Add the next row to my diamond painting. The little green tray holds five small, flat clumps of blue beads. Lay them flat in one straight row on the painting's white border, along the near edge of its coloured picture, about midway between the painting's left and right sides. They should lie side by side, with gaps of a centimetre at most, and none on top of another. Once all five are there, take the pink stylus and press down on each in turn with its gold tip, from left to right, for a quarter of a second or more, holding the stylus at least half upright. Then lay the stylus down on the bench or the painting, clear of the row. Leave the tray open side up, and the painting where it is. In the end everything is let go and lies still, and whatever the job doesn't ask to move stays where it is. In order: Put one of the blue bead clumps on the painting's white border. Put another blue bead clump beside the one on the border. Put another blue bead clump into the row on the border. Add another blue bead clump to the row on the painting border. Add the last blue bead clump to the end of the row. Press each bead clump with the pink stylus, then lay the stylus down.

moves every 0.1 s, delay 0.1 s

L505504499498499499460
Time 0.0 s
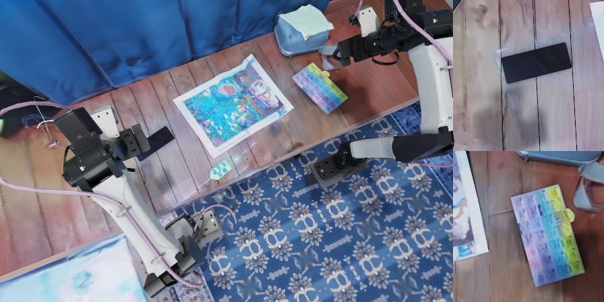C574 R594658374483587545593499537090 L432657301483587545592498538090

L510508499496498499460
L524519497493497497460
L535528495490496496469
L547537491489493496478
L553540489489491496493
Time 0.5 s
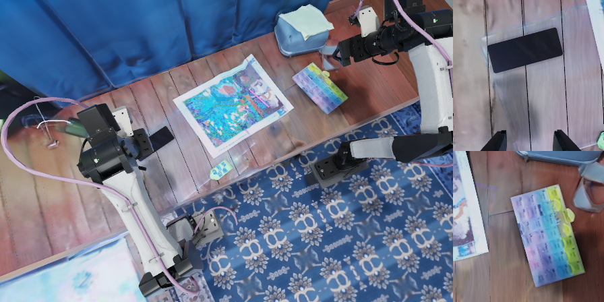C574 R594658374483587545593499537090 L441664302486591539593499536024

L555544489489488496500
L553544490489486496500
L552545492490484496500
L553545494490484496500
L554546496490483496500
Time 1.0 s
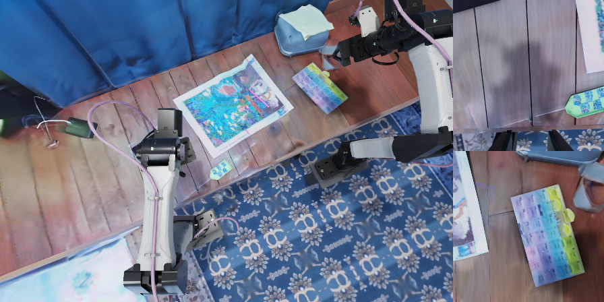C574 R594658374483587545593499537090 L467682298492597521593500538021

L555548498490484495500
L556548497491484495500
L558548497492485494500
L553553497493486494500
L547559498494487494500
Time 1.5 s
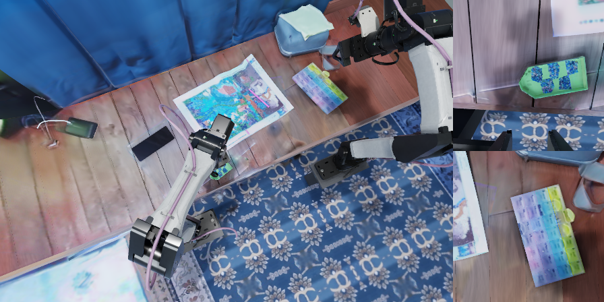C574 R594658374483587545593499537090 L490702296494600506589502546021

L530559500495489495500
L517557501497491495500
L509542504500493496500
L506531504501496497500
L505516504502497498500
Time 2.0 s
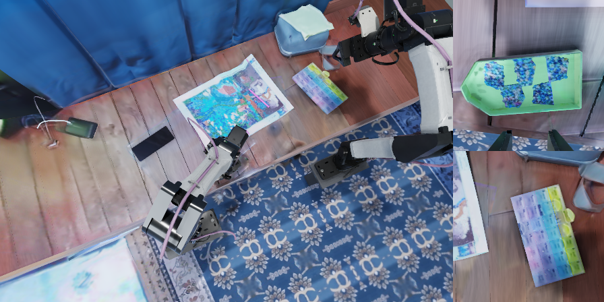C574 R594658374483587545593499537090 L499723294498600499584502554021

L502509502
L499505498
L498504496
L497504494497499501500
L496504493496499501500
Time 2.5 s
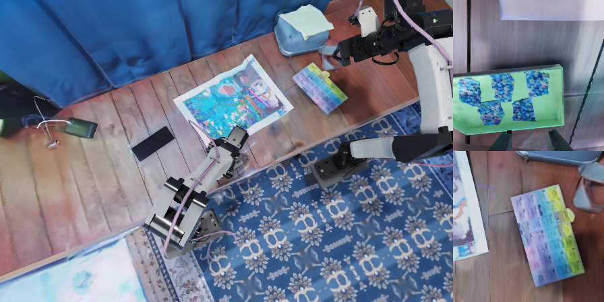C574 R594658374483587545593499537090 L501726297501600503584498555021

L496503493496499501500
L497502494497499501500
L497501495
L498501496
L498500497
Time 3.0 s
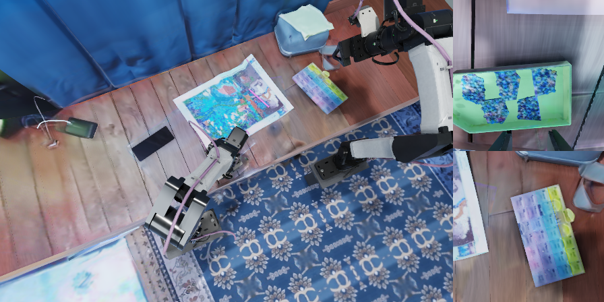C574 R594658374483587545593499537090 L500726296501600501583499555021

L499500498
hold
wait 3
L500504502
L500507504
L500509505
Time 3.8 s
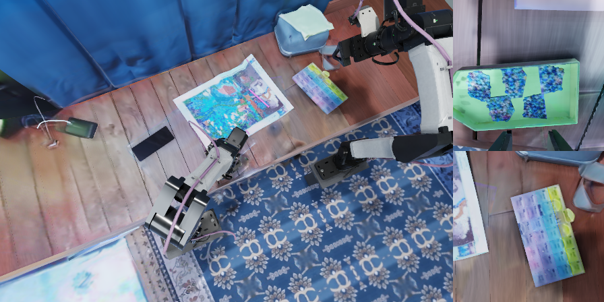C574 R594658374483587545593499537090 L500727295500600499583501555021

L501509508
L502505509
L502505508503501499500
L502506507503501499500
L502507506
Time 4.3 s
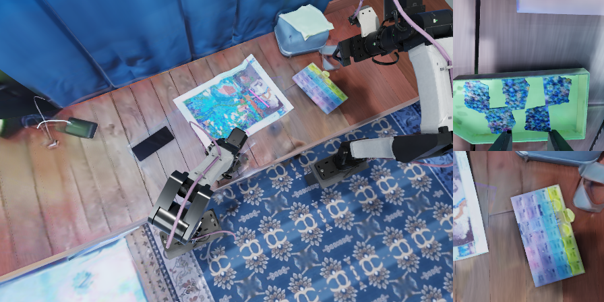C574 R594658374483587545593499537090 L499730295499600497583502556021

L502505506
L502502507503501499500
L503501507503501499500
L502501507503501499500
L502501507
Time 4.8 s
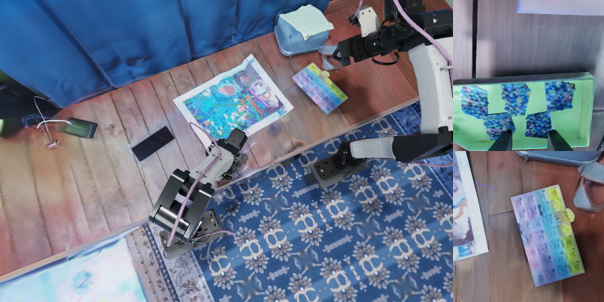C574 R594658374483587545593499537090 L499731295499600497583502556020

L501501505
L501501504
L500500503
hold
L498499499
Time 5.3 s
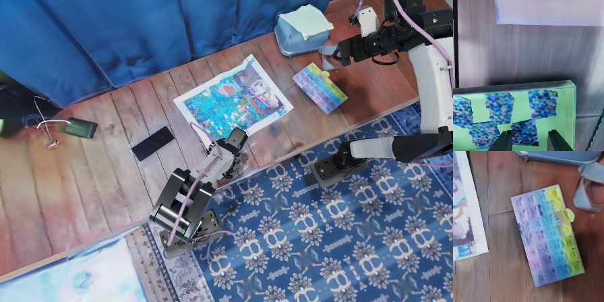C574 R594658374483587545593499537090 L501732297500600500583499555020

L498499498
L498499498
L498499498
L498499498
L499499498
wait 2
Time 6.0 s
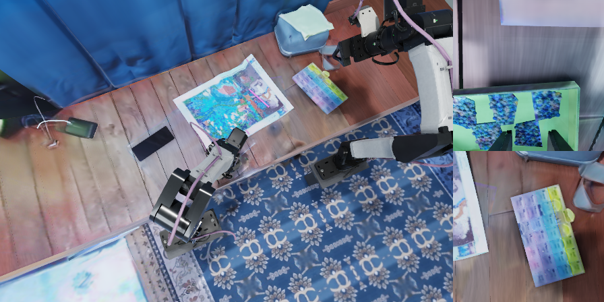C574 R594658374483587545593499537090 L500732296500600500583500555020

hold
L500502500
L501505501
L501505501
L501505501
L501504502
L501504502
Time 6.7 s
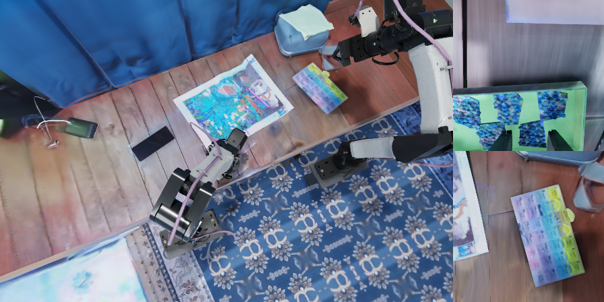C574 R594658374483587545593499537090 L500732296499600499583501555020

L501503502
L501502501
L501502501
L500502500
L500502500
L500501500500500500490
L500501500500500500490
L500501499499500500494
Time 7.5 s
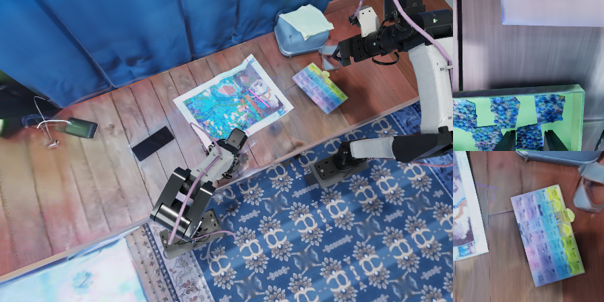C574 R594658374483587545593499537090 L500732296500600500583500555015

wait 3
L500497499499500500506
L500493499
L500484500
L500474500
L505462506500507500500
L510452513501513499500
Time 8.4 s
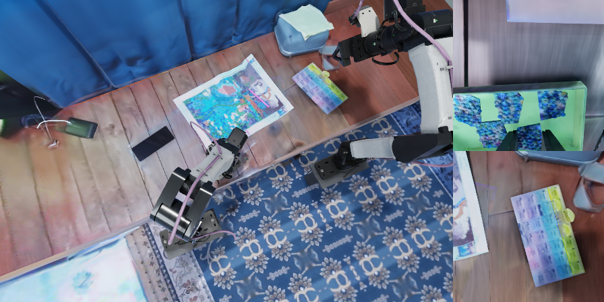C574 R594658374483587545593499537090 L500731296499600498584502555014

L520459526501524499500
L527471533500533499500
L531486536498542501500
L533495536497548502500
L536494536498553502500
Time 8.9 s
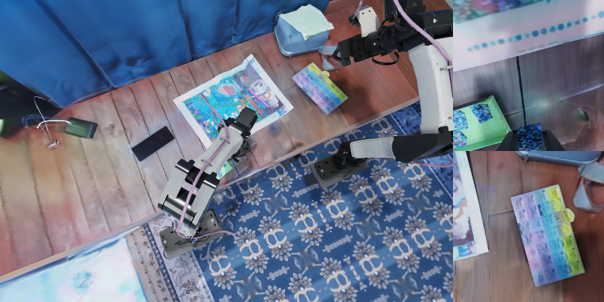C574 R594658374483587545593499537090 L508721309501600502595499533014

L537491539499556501500
L537490539499557500500
L536491539499558501500
L535492537498556501500
L536492535498555502500
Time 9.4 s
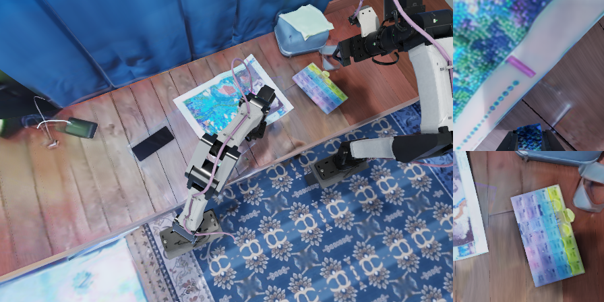C574 R594658374483587545593499537090 L522722329501600501595499470014

L533494531497550502500
L530497526497546502500
L520506512496535503500
L511513500495525503500
L503514490494516503500
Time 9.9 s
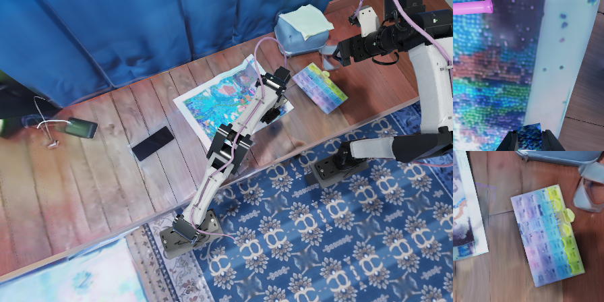C574 R594658374483587545593499537090 L536725347501600502563501422014

L504509491496510501500
L506501494499506499500
L506497495500504499500
L506496495
L508491498501502498500
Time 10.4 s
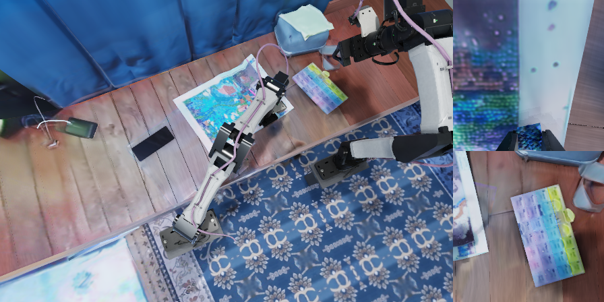C574 R594658374483587545593499537090 L534730345498600497555499417014

L509490498501502498500
L508490498501502498500
L508490498
L506491499
L503491501
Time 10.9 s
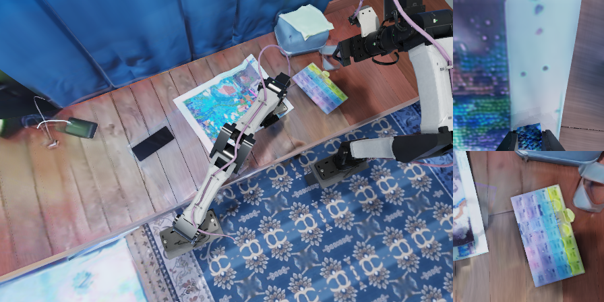C574 R594658374483587545593499537090 L536730344498600498554499416014

L501492502
L500493501
L499495500
L499497499
L499497500
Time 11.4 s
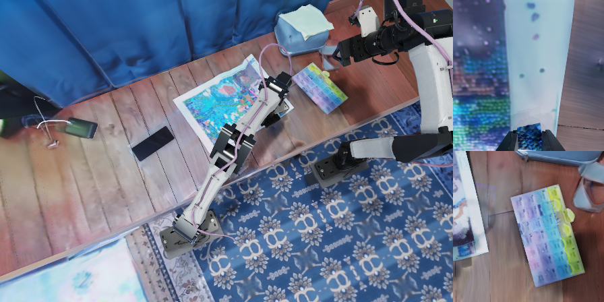C574 R594658374483587545593499537090 L536729345498600498553500415014

L499497500
L500497500
L500497500
hold
hold
hold
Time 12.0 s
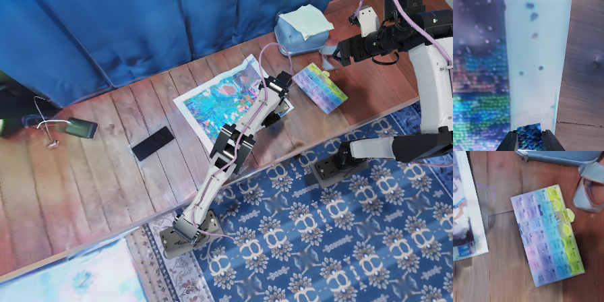C574 R594658374483587545593499537090 L536728345499600499553500415014

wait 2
L500504500
L499507501
L499509501
L499512501
L501513502
L501512503
L502509503
